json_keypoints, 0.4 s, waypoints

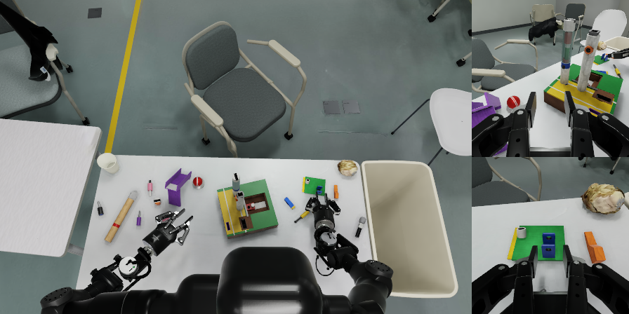R 457 -299 50, 86 -8 -50, -9 -100 -1, 35. L 308 227 201, 76 -60 -26, -62 -78 0, 38. Camera 28 29 1372, 41 3 -91, 6 -100 0
{"right": {"points": [353.8, -289.8, 109.7, 460.0, -271.4, 50.1, 454.8, -326.5, 49.5]}, "left": {"points": [217.2, 298.7, 232.8, 290.1, 204.3, 201.1, 325.8, 249.3, 201.2]}}

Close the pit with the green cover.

{"right": {"points": [391.8, -291.5, 85.9, 498.6, -273.8, 27.0, 492.9, -329.2, 26.3]}, "left": {"points": [217.4, 298.8, 232.9, 290.1, 204.3, 201.1, 326.1, 249.6, 201.2]}}
